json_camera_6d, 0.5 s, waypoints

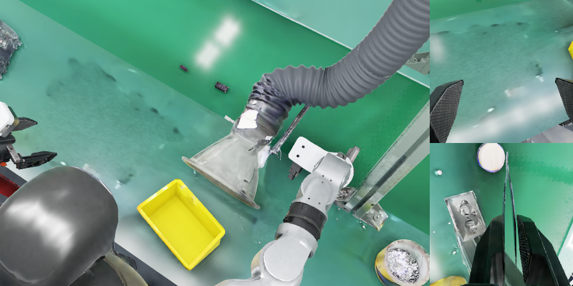R 247 51 944, 33 -1 94, 46 -87 -17, 10. L -327 -9 893, 68 -15 72, 59 70 -41, 82. Camera 964, 0 -43 -90
{"right": {"position": [0.247, 0.051, 0.944], "rotation": [-0.822, -0.496, 0.281, 0.464, -0.868, -0.175], "gripper": 0.010}, "left": {"position": [-0.327, -0.009, 0.893], "rotation": [0.438, -0.701, -0.563, 0.586, 0.697, -0.413], "gripper": 0.082}}

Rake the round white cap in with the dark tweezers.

{"right": {"position": [0.222, 0.045, 0.859], "rotation": [-0.872, -0.479, 0.106, 0.459, -0.873, -0.167], "gripper": 0.000}, "left": {"position": [-0.327, -0.009, 0.892], "rotation": [0.438, -0.701, -0.563, 0.586, 0.698, -0.412], "gripper": 0.082}}
